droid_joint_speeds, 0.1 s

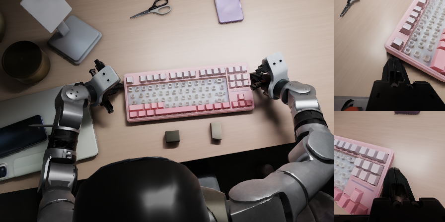R joints -28 -59 40 49 62 6 39, 308 -311 14, 65 32 -69, 30 -94 -16, 0. L joints -38 25 -18 28 8 20 -55, 341 68 16, 33 -62 -71, -90 -42 -4, 0. Camera 86 -22 735, 22 -4 -98, -17 -99 0

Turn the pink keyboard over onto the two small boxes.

[-0.05, 0.11, 0.01, 0.26, -0.03, -0.15, 0.32, 1.00, 0.11, 0.06, 0.03, -0.18, -0.04, 0.05, -0.06, 1.00]
